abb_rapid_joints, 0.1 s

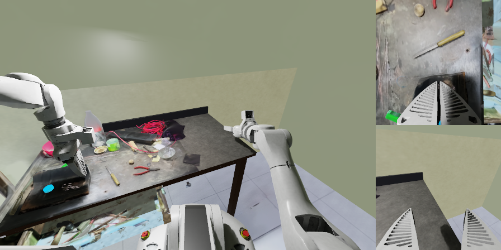R joints -67 0 1 -102 -1 -54 1, 515 -245 94, 91 -2 -42, -2 -100 1, 119. L joints -48 68 155 -94 -29 28 -60, 218 471 52, 3 0 -100, -95 -30 -3, 2. Base. Camera -239 23 527, 88 1 -48, 0 -100 -1
T_ROB_R: MoveAbsJ [-66.9,-0.3,0.9,-102.1,-1.0,-54.0,0.7], vmax, fine, tool0;
T_ROB_R: g_MoveTo 119.0;
T_ROB_L: MoveAbsJ [-48.4,67.9,155.0,-93.7,-29.0,27.8,-60.0], vmax, fine, tool0;
T_ROB_L: g_MoveTo 2.3;
Set_base [0.0,0.0,0.0];

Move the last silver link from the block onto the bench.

T_ROB_L: MoveAbsJ [-46.5,66.0,153.3,-93.8,-30.6,28.9,-58.7], vmax, fine, tool0;
T_ROB_L: g_MoveTo 0.2;
Set_base [-0.2,0.1,0.0];
